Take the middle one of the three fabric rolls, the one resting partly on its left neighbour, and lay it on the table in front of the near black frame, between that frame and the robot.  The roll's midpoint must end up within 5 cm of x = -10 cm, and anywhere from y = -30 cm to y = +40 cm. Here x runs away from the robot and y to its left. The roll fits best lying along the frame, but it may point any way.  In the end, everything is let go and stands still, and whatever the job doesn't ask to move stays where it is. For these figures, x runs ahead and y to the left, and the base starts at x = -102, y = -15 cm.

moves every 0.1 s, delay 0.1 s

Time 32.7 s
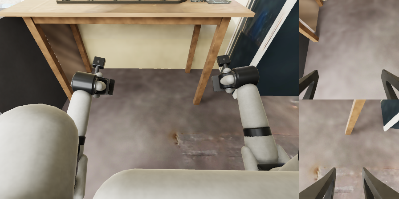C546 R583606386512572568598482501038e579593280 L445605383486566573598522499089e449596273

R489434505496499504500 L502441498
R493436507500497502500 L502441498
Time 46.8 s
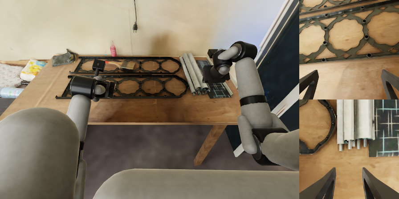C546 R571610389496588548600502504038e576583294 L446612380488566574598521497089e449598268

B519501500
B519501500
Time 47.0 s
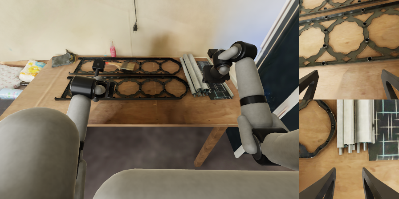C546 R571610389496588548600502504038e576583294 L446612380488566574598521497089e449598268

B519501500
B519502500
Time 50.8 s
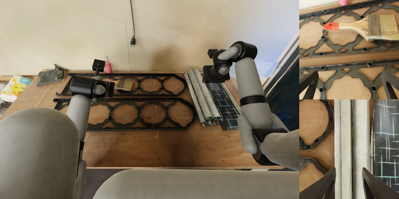C546 R571610389496588548600502504038e576583294 L446612380488566574598521497089e449598268

B509501500
hold
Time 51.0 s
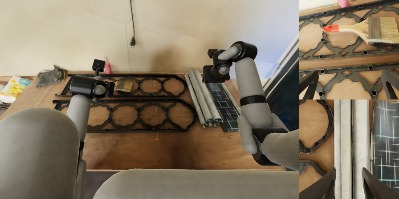C546 R571610389496588548600502504038e576583294 L446612380488566574598521497089e449598268

hold
hold
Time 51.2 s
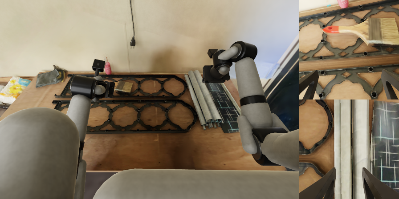C546 R571610389496588548600502504038e576583294 L446612380488566574598521497089e449598268

hold
R499507504
R498515509500499499500
R498522511
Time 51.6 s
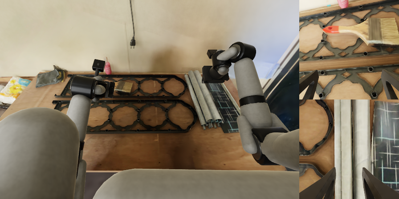C546 R569614391496588548600501505038e576582294 L446612380488566574598521497089e449598268

R501520511
R501514510e493498503
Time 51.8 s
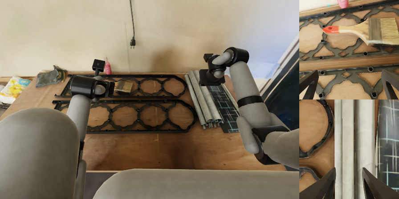C546 R569618392497588547600501505038e577582295 L446612380488566574598521497089e449598268

R499509509e490500503
R496506506
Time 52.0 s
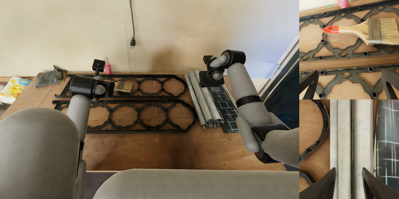C546 R570621394499588547600499505038e576581295 L446612380488566574598521497089e449598268

R496506504
R500505504
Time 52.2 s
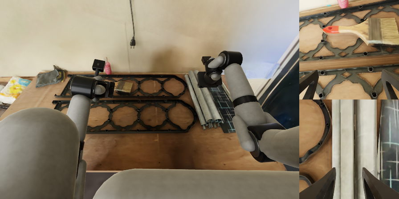C546 R569623395498588547600500505038e574581296 L446612380488566574598521497089e449598268

R499505504
R499504505
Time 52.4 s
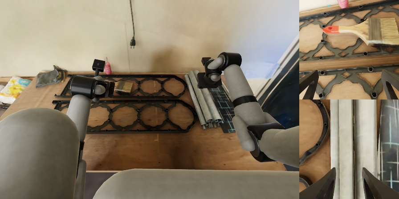C546 R569624395498588547600500504038e574581296 L446612380488566574598521497089e449598268

R498504505
R497504505e493500501
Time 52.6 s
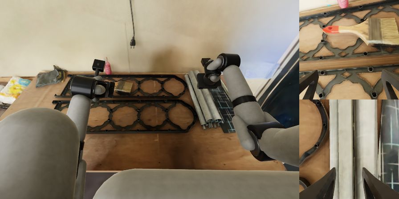C546 R569626396498588547600500504038e574581296 L446612380488566574598521497089e449598268

R498502504e493501501
R497500502
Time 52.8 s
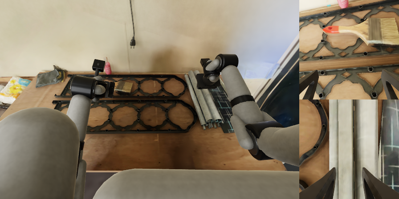C546 R569626397498588547600499505038e573581297 L446612380488566574598521497089e449598268

hold
R502499500
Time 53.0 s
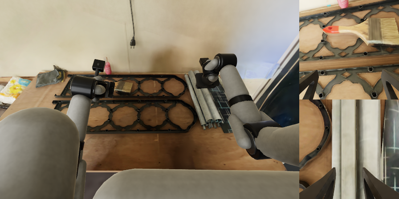C546 R568626397498588548600500505038e572581297 L446612380488566574598521497089e449598268

hold
hold
hold
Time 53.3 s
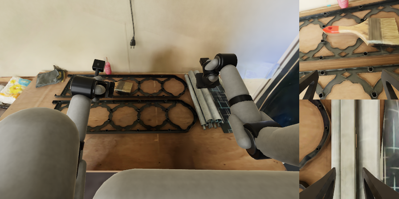C546 R568626397498588548600500505038e572581297 L446612380488566574598521497089e449598268

hold
hold
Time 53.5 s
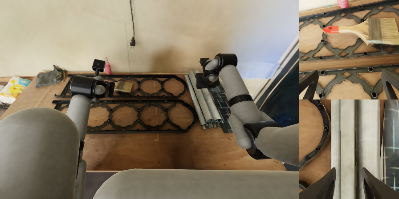C546 R569626397498588548600500505038e572581297 L446612380488566574598521497089e449598268

R499506499500499500500
R499514499
R499519499
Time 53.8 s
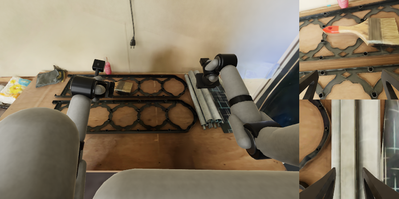C546 R568627398497588548600501505038e572581297 L446612380488566574598521497089e449598268

R498519498
R498511499
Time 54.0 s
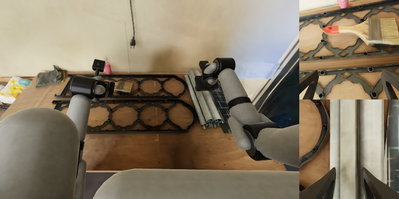C546 R569632397497588547600501505038e572581296 L446612380488566574598521497089e449598268

R498508500
R499507500
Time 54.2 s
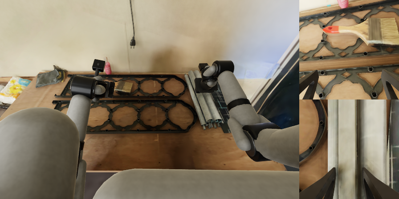C546 R569633397497588547600501505038e572582296 L446612380488566574598521497089e449598268

R499508499
R498506500
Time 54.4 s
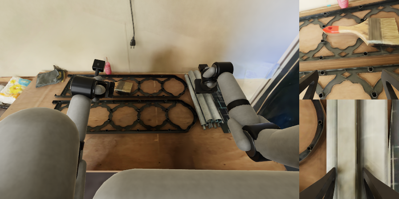C546 R569635397497588548600501505038e572582296 L446612380488566574598521497089e449598268

R498505500500499500495
R499505500500499500495
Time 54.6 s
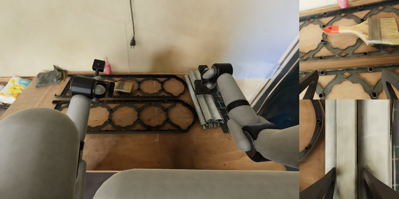C546 R569636397497588547600501505037e572582296 L446612380488566574598521497089e449598268

R499505500501499500492e496503498
R499505500501500500492e495503498
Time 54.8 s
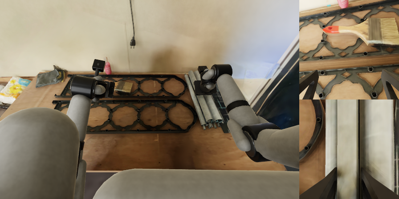C546 R569638397497588547600500506031e572582296 L446612380488566574598521497089e449598268

R497504499500500501492
R498499501500500500492
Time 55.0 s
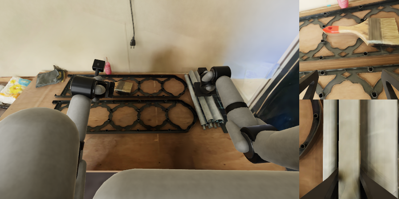C546 R569639397497588547600500506025e571583296 L446612380488566574598521497089e449598268

R499498501500500500492
R499499500500500500492
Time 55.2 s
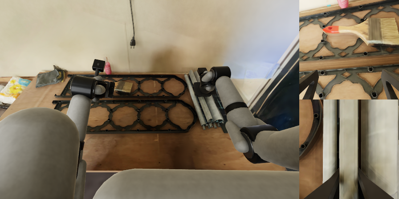C546 R568639397497588547600501506017e571583296 L446612380488566574598521497089e449598268

R499499500500500500493
R499498500501500500494
